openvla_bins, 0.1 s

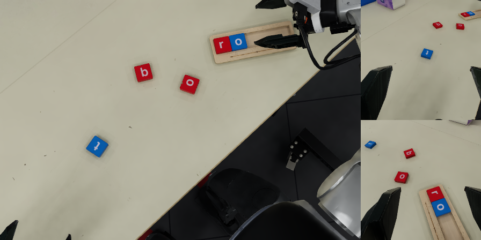R 144 -171 766, -88 7 46, 10 -94 32, 70. L -215 177 664, 23 -78 58, 97 22 -9, 84. Camera 845, 0 -22 -98

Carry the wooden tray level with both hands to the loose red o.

131 127 130 127 131 136 186 138 121 127 128 127 129 255
